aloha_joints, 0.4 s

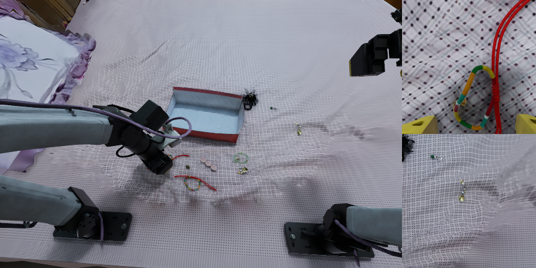R joints -13 76 98 -82 -6 -12, 275 -356 314, 50 -1 -86, 0 -100 1, 94. L joints -36 80 38 -34 2 7, 198 158 22, 16 -16 -97, -69 -72 1, 52. Camera -69 -5 548, 59 6 -81, 6 -100 -3
[-0.629, 1.396, 0.656, -0.602, 0.037, 0.130, 0.55, -0.232, 1.330, 1.717, -1.439, -0.107, -0.204, 1.00]

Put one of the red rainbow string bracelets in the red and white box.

[-0.634, 1.453, 0.633, -0.492, 0.035, 0.126, 0.55, -0.232, 1.330, 1.717, -1.439, -0.107, -0.204, 1.00]
